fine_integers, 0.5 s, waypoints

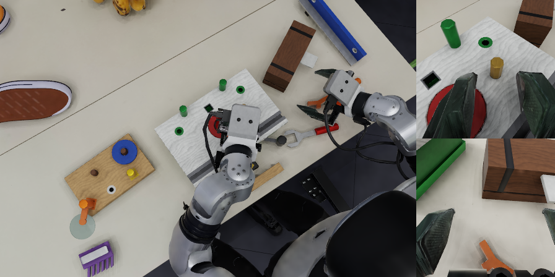R 263 -235 55, 80 26 -54, 41 -90 16, 82. L 297 -60 108, 60 -61 -52, -72 -70 0, 35. Camera 164 128 771, 20 -15 -97, -59 -81 1
26324,-23457,5509,-26187,-6814,-14697,8180,29747,-6007,10796,22520,-9560,12746,3510

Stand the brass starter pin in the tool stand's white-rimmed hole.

26330,-23458,5528,-26186,-6822,-14704,8180,31188,-7255,9420,22405,-9453,13017,3554
